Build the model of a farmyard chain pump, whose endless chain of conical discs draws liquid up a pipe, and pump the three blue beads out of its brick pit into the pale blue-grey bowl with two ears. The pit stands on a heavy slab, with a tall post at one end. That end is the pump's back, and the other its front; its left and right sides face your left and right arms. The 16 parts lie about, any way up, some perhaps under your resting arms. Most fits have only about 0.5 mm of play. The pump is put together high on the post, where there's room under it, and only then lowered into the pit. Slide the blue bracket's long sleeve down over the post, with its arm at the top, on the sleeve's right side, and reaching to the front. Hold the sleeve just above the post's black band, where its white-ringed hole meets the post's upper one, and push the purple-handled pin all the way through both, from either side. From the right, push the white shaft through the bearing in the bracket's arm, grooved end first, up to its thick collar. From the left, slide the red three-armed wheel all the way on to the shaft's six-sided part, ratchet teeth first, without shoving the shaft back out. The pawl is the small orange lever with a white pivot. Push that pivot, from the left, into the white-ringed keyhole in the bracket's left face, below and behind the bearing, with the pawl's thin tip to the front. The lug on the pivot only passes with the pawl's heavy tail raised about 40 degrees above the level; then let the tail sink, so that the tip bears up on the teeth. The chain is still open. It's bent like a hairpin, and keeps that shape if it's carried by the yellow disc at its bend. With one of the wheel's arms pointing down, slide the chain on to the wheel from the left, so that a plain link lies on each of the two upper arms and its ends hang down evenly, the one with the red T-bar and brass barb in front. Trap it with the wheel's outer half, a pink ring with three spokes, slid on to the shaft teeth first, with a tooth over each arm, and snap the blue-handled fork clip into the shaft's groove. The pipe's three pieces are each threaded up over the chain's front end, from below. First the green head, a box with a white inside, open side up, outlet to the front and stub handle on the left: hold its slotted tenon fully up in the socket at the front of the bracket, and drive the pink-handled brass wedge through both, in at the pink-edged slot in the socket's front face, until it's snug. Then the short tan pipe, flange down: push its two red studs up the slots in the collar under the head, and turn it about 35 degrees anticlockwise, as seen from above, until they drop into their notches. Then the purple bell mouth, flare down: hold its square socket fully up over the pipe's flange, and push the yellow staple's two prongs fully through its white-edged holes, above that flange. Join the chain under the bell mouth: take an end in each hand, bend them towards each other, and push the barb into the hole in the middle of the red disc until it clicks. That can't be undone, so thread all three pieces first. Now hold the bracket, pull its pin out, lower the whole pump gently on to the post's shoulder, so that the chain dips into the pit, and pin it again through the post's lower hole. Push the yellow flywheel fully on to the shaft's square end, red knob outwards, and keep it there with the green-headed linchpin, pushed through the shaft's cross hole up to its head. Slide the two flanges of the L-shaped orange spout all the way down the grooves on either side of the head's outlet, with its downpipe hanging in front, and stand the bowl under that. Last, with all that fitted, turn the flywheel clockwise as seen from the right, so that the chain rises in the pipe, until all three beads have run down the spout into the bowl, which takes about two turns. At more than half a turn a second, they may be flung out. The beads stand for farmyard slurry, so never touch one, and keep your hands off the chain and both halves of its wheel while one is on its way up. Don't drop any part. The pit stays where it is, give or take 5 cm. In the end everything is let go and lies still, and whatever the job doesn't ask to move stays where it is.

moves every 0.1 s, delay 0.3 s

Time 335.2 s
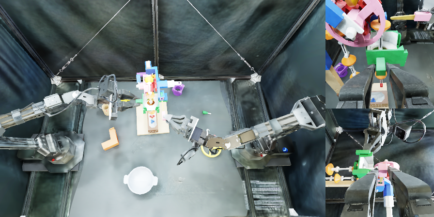C565 R501670323409507542494400503013 L478683341596527508508500400015

R500503499
R499502499
hold
hold
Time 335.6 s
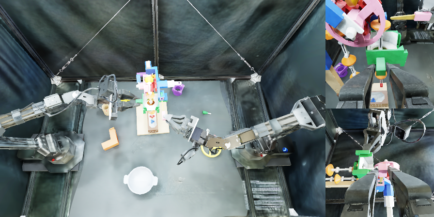C565 R501670323409507541494400503013 L478683341596527508508500400015

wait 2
R500502500
hold
R500501501499500502490
R500502502499501503490
R499502503
R500500505
R500499503
R500500503
